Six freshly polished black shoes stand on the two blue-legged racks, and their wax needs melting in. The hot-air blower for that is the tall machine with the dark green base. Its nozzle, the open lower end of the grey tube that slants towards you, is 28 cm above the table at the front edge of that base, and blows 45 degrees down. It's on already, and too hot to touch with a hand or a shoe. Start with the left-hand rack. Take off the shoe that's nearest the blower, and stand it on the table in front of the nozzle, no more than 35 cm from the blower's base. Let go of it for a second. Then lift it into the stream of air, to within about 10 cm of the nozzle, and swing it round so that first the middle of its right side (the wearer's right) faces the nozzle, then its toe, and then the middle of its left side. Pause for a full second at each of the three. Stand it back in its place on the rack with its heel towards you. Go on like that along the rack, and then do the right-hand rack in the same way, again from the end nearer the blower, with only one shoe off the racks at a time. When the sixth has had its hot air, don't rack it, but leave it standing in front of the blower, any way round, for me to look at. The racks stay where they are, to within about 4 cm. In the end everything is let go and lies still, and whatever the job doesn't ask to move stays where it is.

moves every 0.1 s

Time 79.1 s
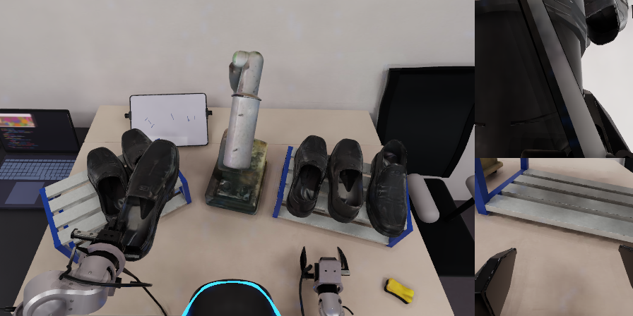C553 R560696320509522597599485494086e547683231 L442636310492552585404473507006e421628246

L525503484499514506494
L523506480498514507494
L519505483498511505494
L521514489494511505494
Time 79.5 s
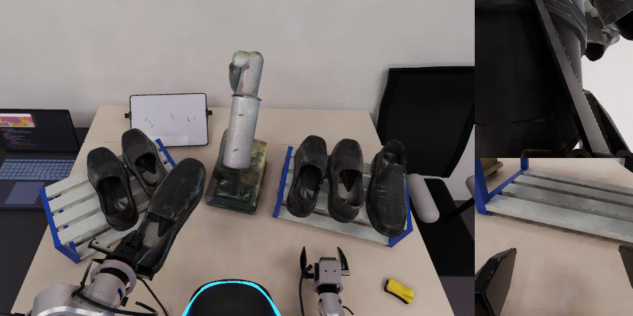C553 R560696320509522597599485494086e547683231 L450638304502555584409467524006e421628246

L521521495492511505494
L519519497492510504494
L519519505493508501494
L521518515494506500494
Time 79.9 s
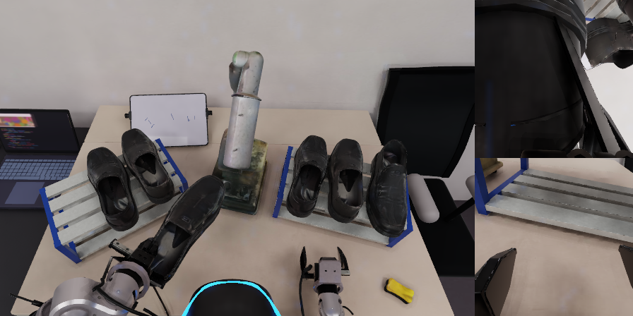C553 R560696320509522597599485494086e547683231 L458645304511563577414467539006e421627250

L527522519493508499494
L527523518494509498494
L525523516495509496494
L525523515496510495494e503510526
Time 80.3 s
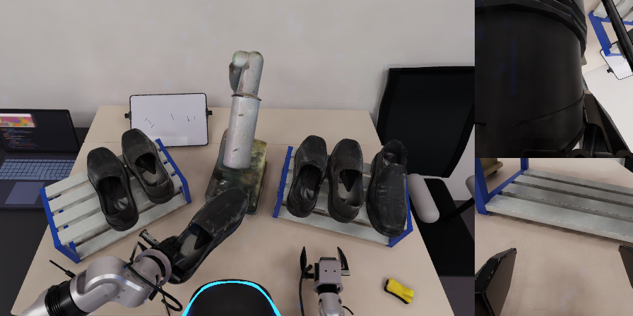C553 R560696320509522597599485494086e547683231 L467654308521570569419473552006e422626259

L523526511496511494494e501514520
L523524508498512492494
L517512509502509492494
L514519504499510492494
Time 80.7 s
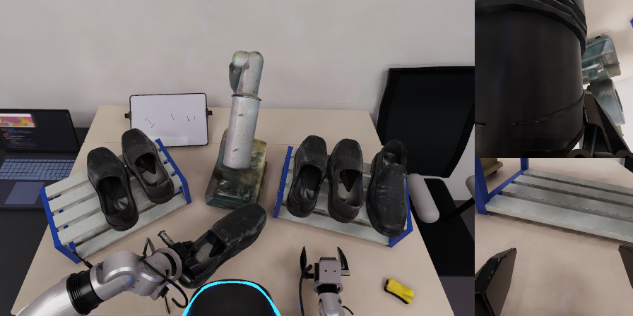C553 R560696320509522597599485494086e547683231 L476667309537574556426487566006e422632265

L511527501497512492494
L508525501498510493494
L508524502501509493494
L509526502502508493494
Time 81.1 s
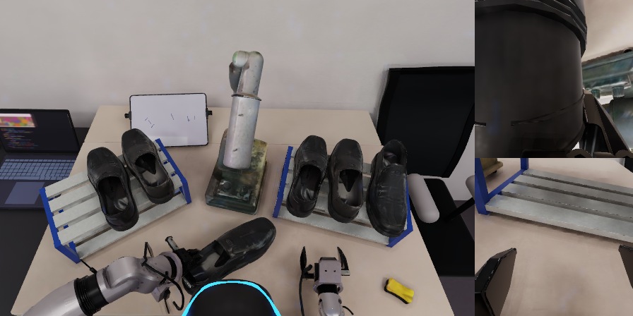C553 R560696320509522597599485494086e547683231 L478679307550574546434498575006e421636264

L508528499502507494494
L507523501505504495494
L504518503507500497494
L503516503506500498494
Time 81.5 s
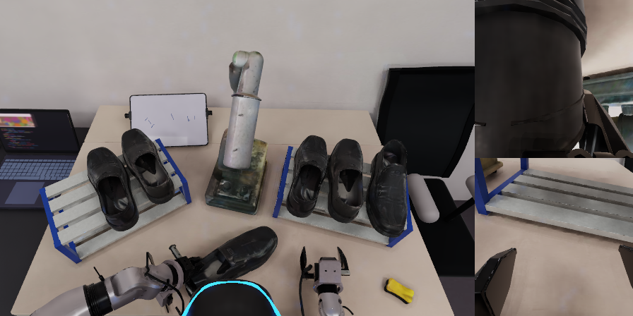C553 R560696320509522597599485494086e547683231 L479689306554571546436500576006e420641263

L502512503506500498494
L502509503505500498494
L501506503504500499494
L503505503
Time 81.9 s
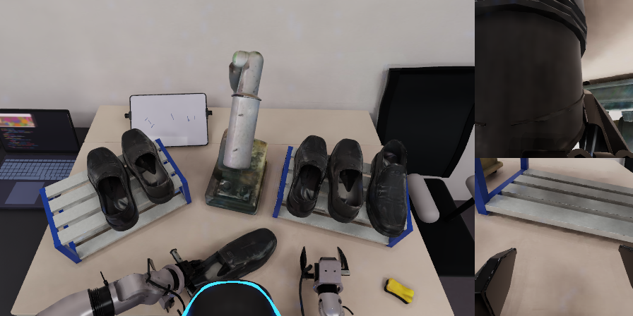C553 R560696320509522597599485494086e547683231 L479694306554569548435498576006e420644263

L502505502
L502505502
L502504502
L503503502
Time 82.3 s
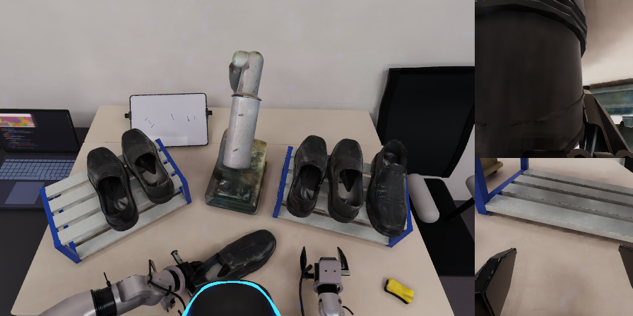C553 R560696320509522597599485494086e547683231 L479697307554569548435498576006e421646263

L502500502
L502498502
L502497501
L502497501
L502497500
L502497500
L502497500
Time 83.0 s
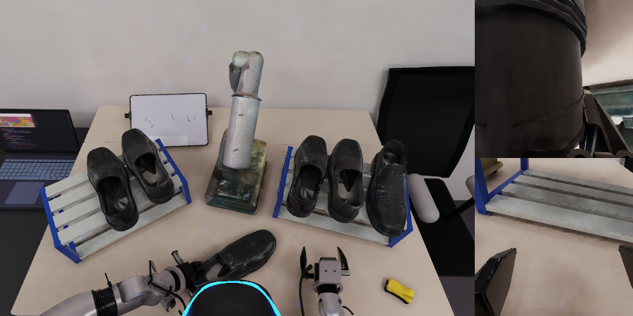C553 R560696320509522597599485494086e547683231 L480697307555568549435497576006e421647263

L502497500
L501498501
hold
hold
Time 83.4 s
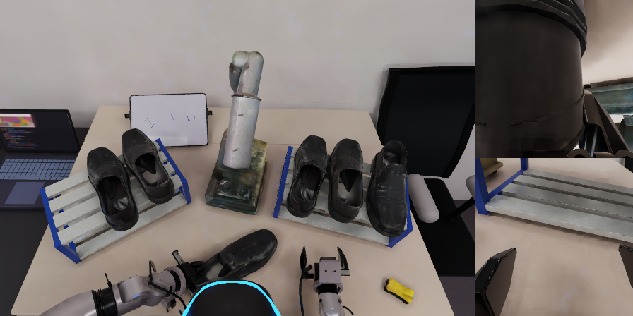C553 R560696320509522597599485494086e547683231 L480697307555568549436497576006e421646263

L499497500500500500533
L498494499500499500533
L495496496498499501524
L494498494497500502505
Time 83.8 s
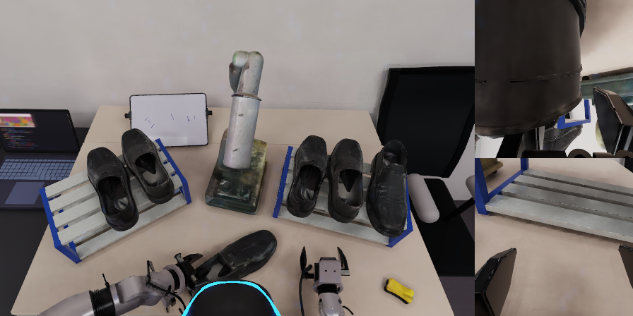C553 R560696320509522597599485494086e547683231 L480693308556565551435496576038e420645262

L494498495497500502500
L494497495497500502500
L495501495497499502500
L496504496497499502500
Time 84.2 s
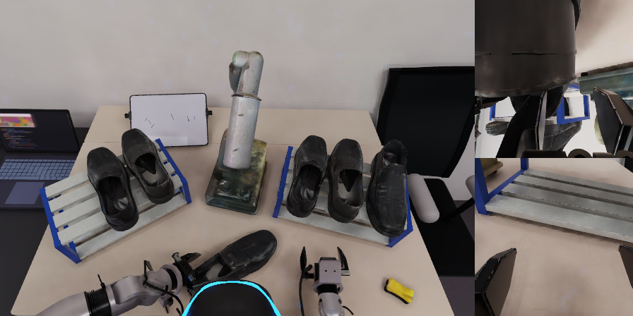C553 R560696320509522597599485494086e547683231 L479691307556565551436496576038e420642261

L497506496497500501500
L496506497497500501500
L496506497497499502500
L495507498497499502500
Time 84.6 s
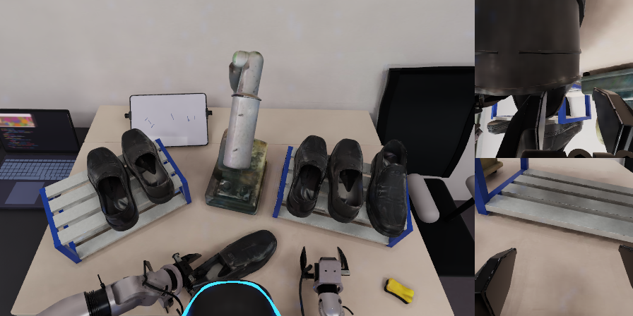C553 R560696320509522597599485494086e547683231 L479691307556566550436497577038e420642261

L496506498498499502500
L498503499
L499502499
hold
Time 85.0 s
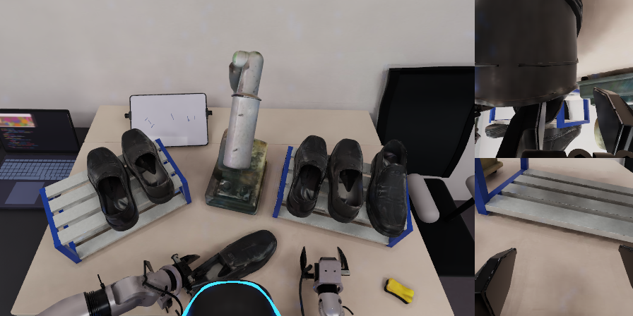C553 R560696320509522597599485494086e547683231 L479692306555567550435497576038e420642261

hold
hold
hold
L501504500
L501507501
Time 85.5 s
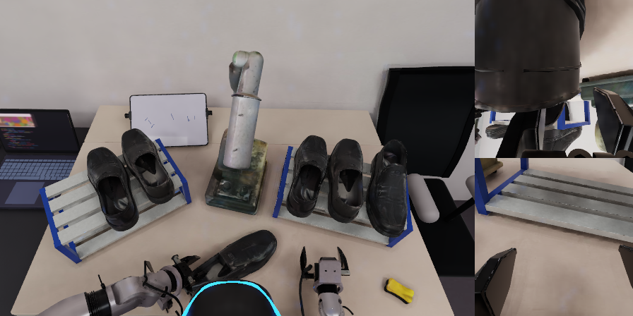C553 R560696320509522597599485494086e547683231 L479693306556567549435498576038e420643261

L501508502
L500505502
L502505503
L503505503
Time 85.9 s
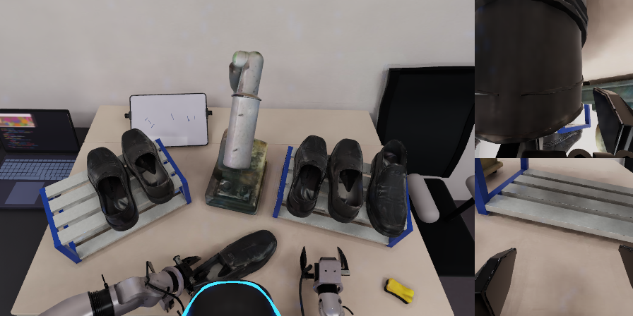C553 R560696320509522597599485494086e547683231 L480695306556567549435498576038e420645262

L504507503
L501505502
L500503502500500501462
L499501501500500501462
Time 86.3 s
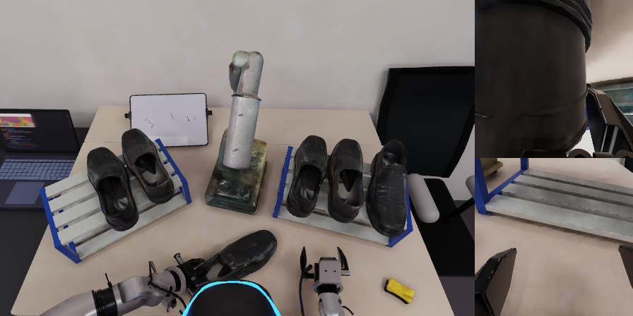C553 R560696320509522597599485494086e547683231 L480697307555567549435498576015e421647263

L500500501500500500476
L501499501500500500494
L501499501500500500494
L501499501501500500494
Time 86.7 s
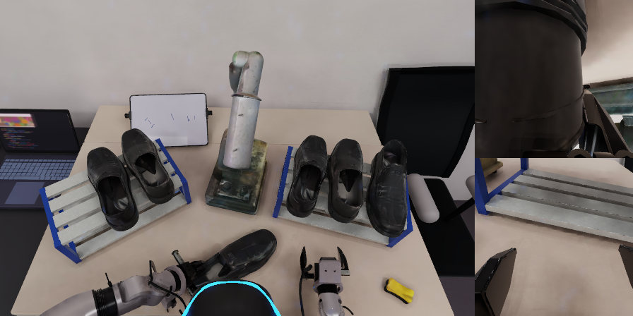C553 R560696320509522597599485494086e547683231 L480697307555568549435497576006e421647263

hold
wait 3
L502486500499500498494
L503472500498499497494
L511466497493497493494
